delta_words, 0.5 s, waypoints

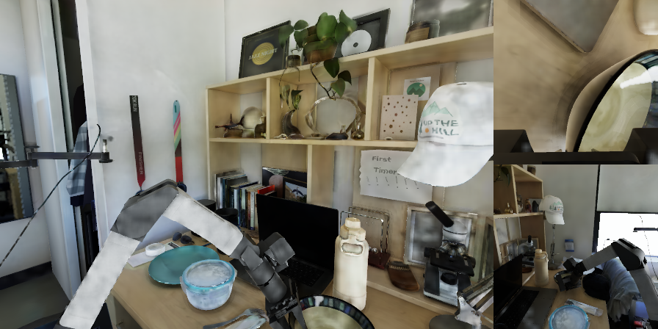R 123 477 502, 57 82 -4, 82 -57 -6, 35. Camera 517, 0 13 99, 100 1 0

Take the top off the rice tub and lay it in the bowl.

R right 1 down 1 near 2 cw 1 tipright 1 open 12
